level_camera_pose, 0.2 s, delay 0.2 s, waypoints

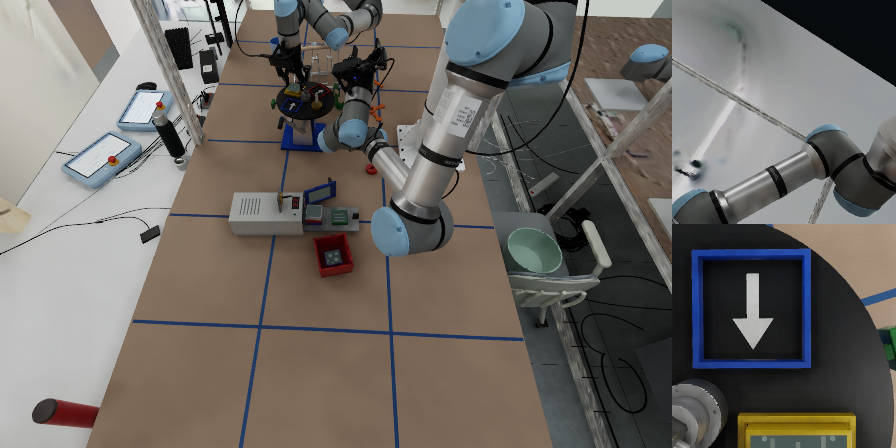R -153 829 1204, 1 100 0, -95 1 33, 56. L 99 554 1010, 15 -31 94, 85 -45 -28, 72. Camera 1048, 1 83 55, 100 -1 0
R462707551501600500405501533056 L525638503515469594585455472072

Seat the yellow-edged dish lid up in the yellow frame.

R462707551500600500405500533021 L525638503515469594585456472072
